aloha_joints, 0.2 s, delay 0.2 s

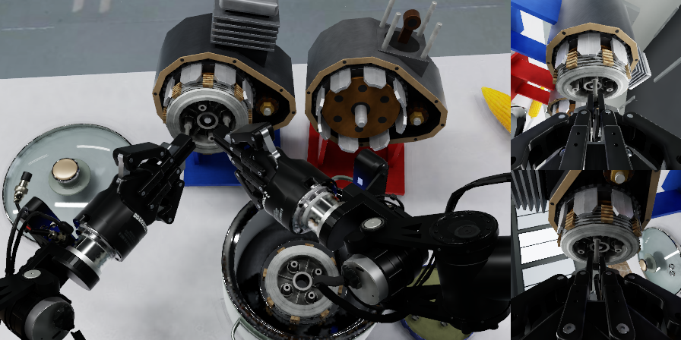R joints 85 -6 -15 84 33 -26 26, 478 116 257, 70 66 -27, -30 -6 -95, 10. L joints -44 48 -9 -95 -4 -3 -32, 470 170 247, 84 -54 -6, 26 29 92, 9. Camera 96 67 902, 46 1 -89, 3 -100 0
[-0.765, 0.837, -0.154, -1.666, -0.077, -0.046, -0.562, 0.10, 1.483, -0.096, -0.257, 1.474, 0.582, -0.461, 0.460, 0.12]

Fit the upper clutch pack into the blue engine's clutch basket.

[-0.698, 0.809, -0.257, -1.639, -0.034, -0.055, -0.498, 0.00, 1.480, -0.088, -0.261, 1.444, 0.577, -0.441, 0.450, 0.00]
